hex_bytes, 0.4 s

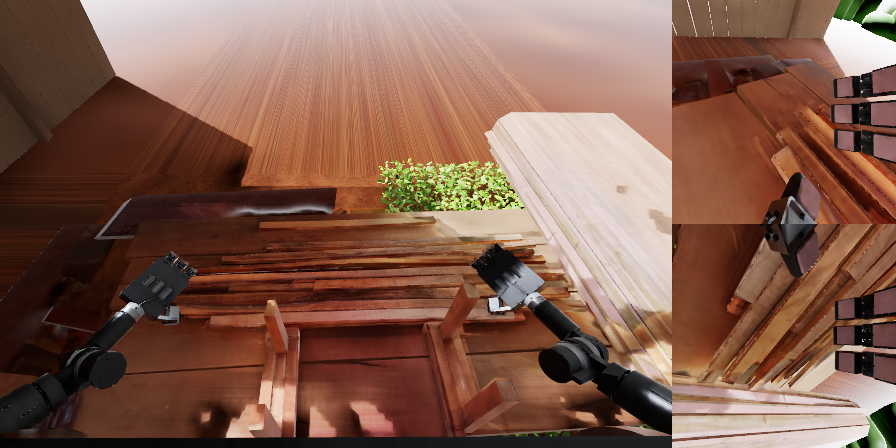R 495 859 541, -51 81 29, 39 -8 92, 70, tips -29 90 162, -16 162 187, -20 187 165, -19 205 135. L -503 870 515, 48 84 25, 39 5 -92, 69, tips -27 -96 159, -15 -169 179, -23 -191 154, -22 -209 125. Base. Camera 989, 0 73 69, 100 0 0

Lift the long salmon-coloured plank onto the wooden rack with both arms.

80080080080080080067B80080080080080080080080080080080080077887E8927E77F97F36E7800800800800800800800800800800800800800800800
